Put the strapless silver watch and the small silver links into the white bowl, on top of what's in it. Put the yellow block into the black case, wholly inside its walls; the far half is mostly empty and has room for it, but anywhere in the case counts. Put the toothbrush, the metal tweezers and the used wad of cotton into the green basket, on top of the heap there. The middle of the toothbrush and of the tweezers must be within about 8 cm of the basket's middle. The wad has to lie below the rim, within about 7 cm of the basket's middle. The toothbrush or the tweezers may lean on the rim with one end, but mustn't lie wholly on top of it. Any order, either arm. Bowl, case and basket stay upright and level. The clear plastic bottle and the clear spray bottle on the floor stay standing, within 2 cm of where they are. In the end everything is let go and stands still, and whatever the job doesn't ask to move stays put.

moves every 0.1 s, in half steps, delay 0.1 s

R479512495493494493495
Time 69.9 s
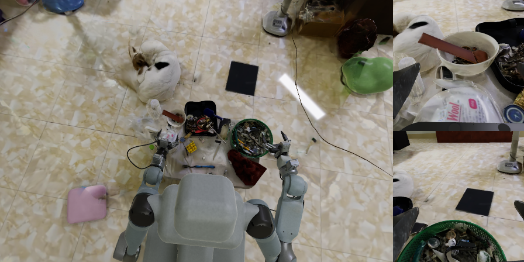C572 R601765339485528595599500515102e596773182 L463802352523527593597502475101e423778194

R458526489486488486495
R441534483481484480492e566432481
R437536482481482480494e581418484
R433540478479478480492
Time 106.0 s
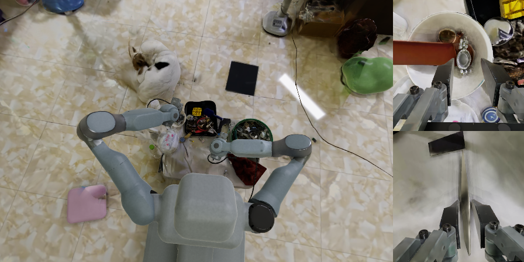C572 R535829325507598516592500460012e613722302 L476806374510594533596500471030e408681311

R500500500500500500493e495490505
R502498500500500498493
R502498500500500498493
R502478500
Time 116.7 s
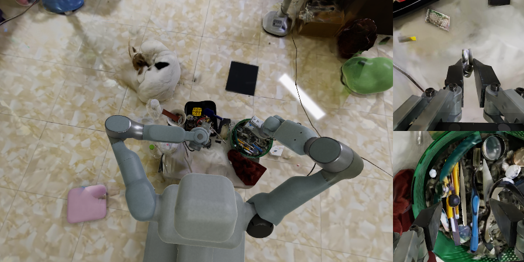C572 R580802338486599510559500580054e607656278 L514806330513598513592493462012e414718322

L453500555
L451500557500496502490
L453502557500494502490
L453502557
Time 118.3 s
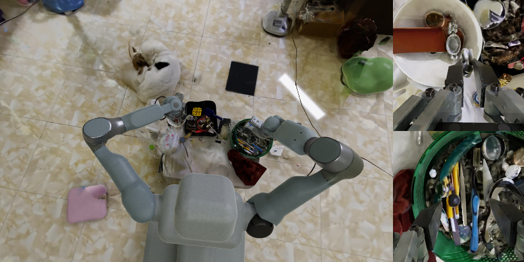C572 R580802338486599510559500580054e607656278 L477807372507598516595498469012e400704313

L466548531
L478562517
L494560501e522504517
L498550496e524492515
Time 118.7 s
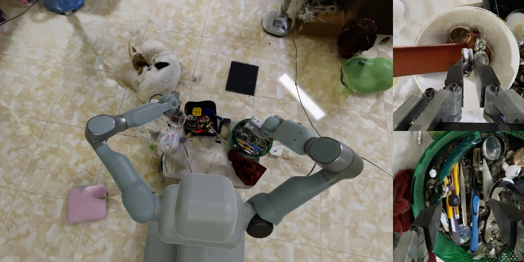C572 R580802338486599510559500580054e607656278 L472816378506598517595499470012e403702314

L494524503500500502514
L494510503500500502508
L498502502500500500506e515476506
L500500500e519468506
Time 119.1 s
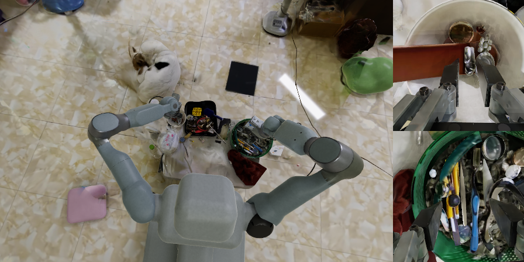C572 R580802338486599510559500580054e607656278 L472820378506599516595499470019e405700316

L494474503
L496454501
L500426502502500502536
L500410502502500500536e497440478
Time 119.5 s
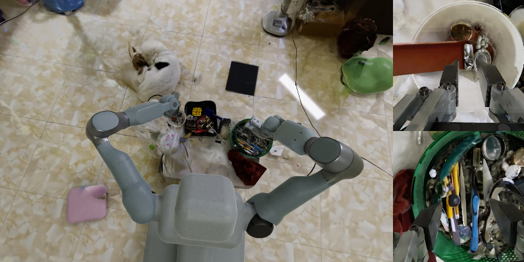C572 R580802338486599510559500580054e607656278 L471814377505599516596500470023e407694316

L505438505502502500526e502456486
L499478504502500502508
L498504496
L498504498
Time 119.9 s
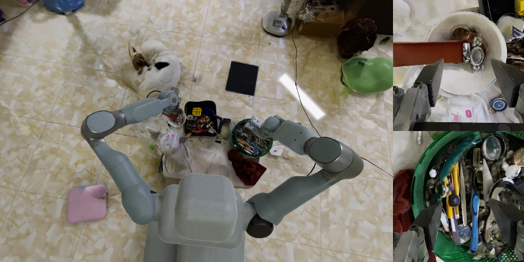C572 R580802338486599510559500580054e607656278 L472804378505598517596500470053e406687313

hold
hold
hold
hold
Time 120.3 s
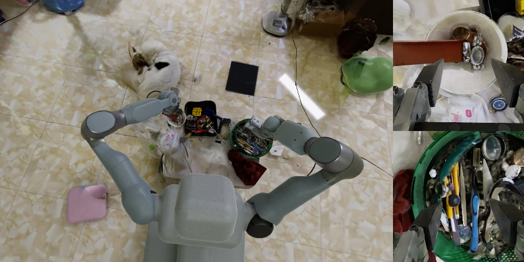C572 R580802338486599510559500580054e607656278 L471804378505598517596500470053e406687313

hold
hold
hold
hold
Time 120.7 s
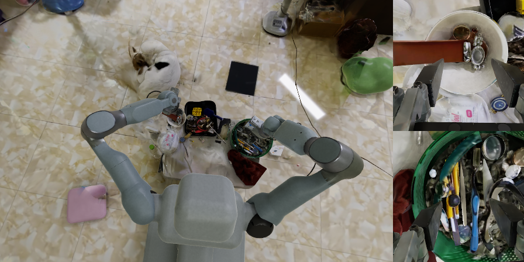C572 R580802338486599510559500580054e607656278 L471804378505598517596500471053e406687313

hold
hold
hold
hold
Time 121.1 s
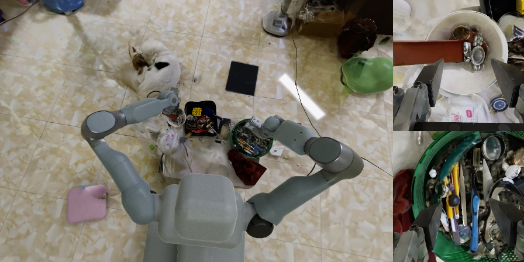C572 R580802338486599510559500580054e607656278 L471804378505598517596500471053e406687313

done
